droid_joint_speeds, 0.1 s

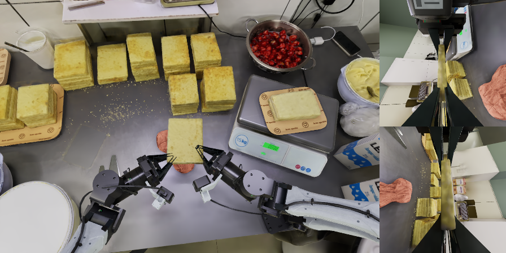R joints 52 70 25 38 20 -81, 278 -81 209, 85 52 -10, 15 -5 99, 6. L joints -36 88 41 40 39 87, 279 4 213, 25 -96 -10, -15 7 -99, 8. Camera 142 4 798, 34 -13 -93, -31 -95 1

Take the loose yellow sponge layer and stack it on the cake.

[0.03, 0.02, -0.01, 0.06, 0.07, -0.02, 1.00, -0.01, 0.03, -0.03, 0.11, 0.00, 0.04, 0.79]
